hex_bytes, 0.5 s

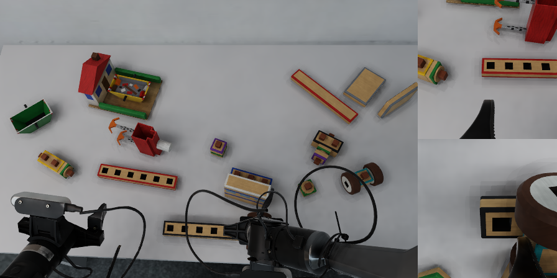R 61 796 153, 2 96 27, -100 0 7, 31. L -278 677 175, 12 65 75, 98 2 -17, 77. Camera 849, -5 91 41, 100 6 0

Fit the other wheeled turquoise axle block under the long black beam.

80B7F481781B8117FC6EE800800800800800800392
